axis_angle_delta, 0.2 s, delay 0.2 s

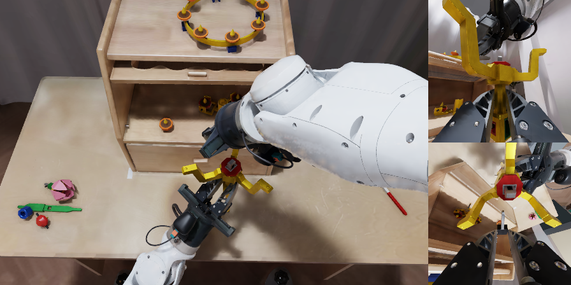R 443 -41 323, 40 37 -84, -70 71 -2, 19. L 392 -84 232, 61 -61 50, -70 -71 0, 18. Camera 94 -45 861, 52 -1 -85, -1 -100 0

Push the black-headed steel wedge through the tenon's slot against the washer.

right position: -0.5 0.7 -1.0; rotation: 0.88 0.01 0.47 1.2; gripper: 0.0
left gripper: 0.0
